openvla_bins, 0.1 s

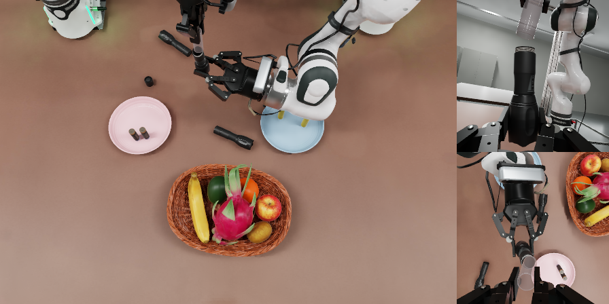R -67 -255 759, 0 37 93, -29 89 -36, 22. L -69 -221 903, -94 -31 -13, 29 -95 14, 38. Camera 1050, -2 -33 -94

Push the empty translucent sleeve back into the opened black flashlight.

128 128 128 128 128 128 1 128 128 128 128 128 128 0
